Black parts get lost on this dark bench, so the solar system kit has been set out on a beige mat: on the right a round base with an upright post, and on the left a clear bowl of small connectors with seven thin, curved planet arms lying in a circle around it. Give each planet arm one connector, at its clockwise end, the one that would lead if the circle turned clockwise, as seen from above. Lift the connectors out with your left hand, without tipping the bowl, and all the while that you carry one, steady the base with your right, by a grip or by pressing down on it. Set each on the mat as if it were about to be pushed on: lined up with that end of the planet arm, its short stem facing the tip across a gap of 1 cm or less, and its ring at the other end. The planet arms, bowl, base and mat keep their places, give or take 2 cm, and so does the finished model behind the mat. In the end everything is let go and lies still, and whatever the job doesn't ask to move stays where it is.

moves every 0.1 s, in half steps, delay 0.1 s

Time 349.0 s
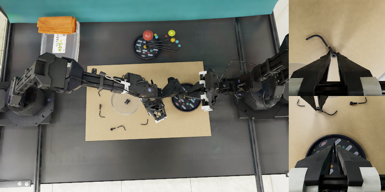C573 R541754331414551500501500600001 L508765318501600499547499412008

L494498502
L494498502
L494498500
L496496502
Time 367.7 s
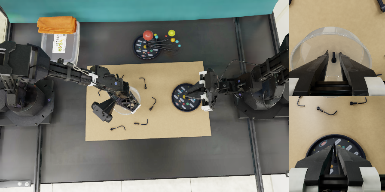C573 R541754331414551500501501600001 L479764325501600500424501565015

L502498500500502500492
L500500500500502500494
hold
hold
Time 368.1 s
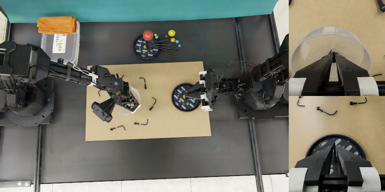C573 R541754331414551500501501600001 L479764325501600500425501566003

hold
L502494500500500500504
L500486500
L502474502
L506464502
L509446526498494496500
L512432549498490494500
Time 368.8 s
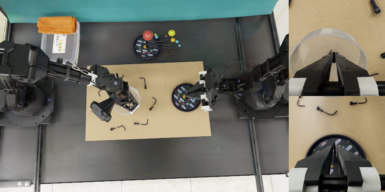C573 R541754331414551500501501600001 L478762325498600500425499566003

L510438583500480494500
L511450607500474494500
L510470617500474494500
L510486621500474494500
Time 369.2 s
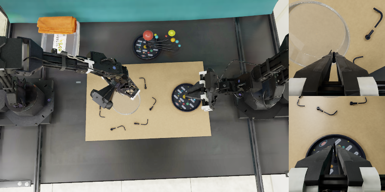C573 R541754331414551500501501600001 L478755338498600499419499558003

L509510609500472494500
L507534596500472498500
L507542564500476498500
L508540536500482498500
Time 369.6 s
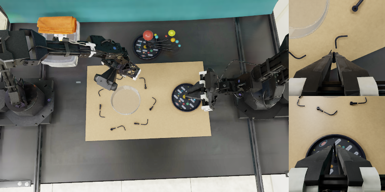C573 R541754331414551500501501600001 L478759356499600499411500545003

L509526516502488496500
L508514506500494496500
L504510502
L500512498
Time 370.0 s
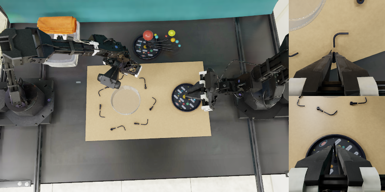C573 R541754331414551500501501600001 L479763358501600499408501540003

L496508496
L498504498
hold
hold
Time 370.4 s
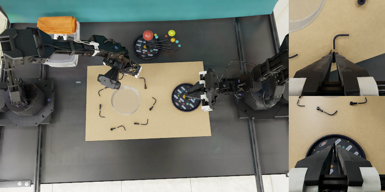C573 R541754331414551500501501600001 L479764358501600499408501540003

L498502500500496502515
L498500500500498502515
L498502500500498500510
hold
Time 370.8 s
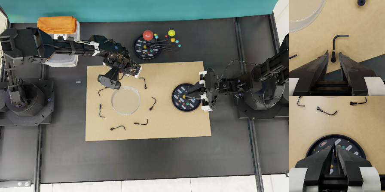C573 R541754331414551500501501600001 L479765358501600499408501539016

hold
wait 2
L500486500
L500476500
L502454500
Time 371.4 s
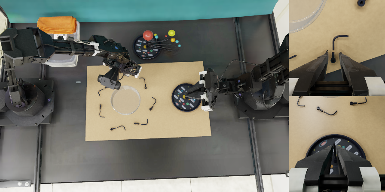C573 R541754331414551500501500600001 L478765358500600499408501539017

L506434502
L512432505
L514440505
L512460505
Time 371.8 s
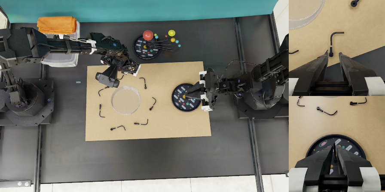C573 R541754331414551500501500600001 L477758358498600498408499539017

L512472505
L514478505
L514480505
L514480505
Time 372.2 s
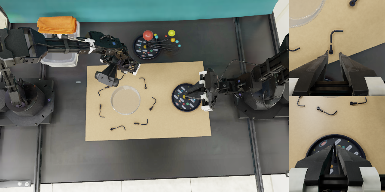C573 R541754331414551500501500600001 L477756358499600499408499539017

L510484502
L506490502
L504496502
hold
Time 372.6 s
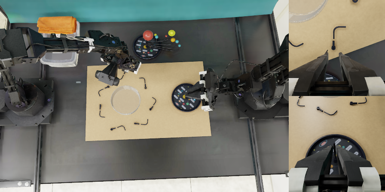C573 R541754331414551500501500600001 L478754358501600499408501539017

hold
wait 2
R502500500500500500539 L496490490502490496500
R500500500500500500539 L493478480502480492500
R500500500500500500529 L478454457503460482500
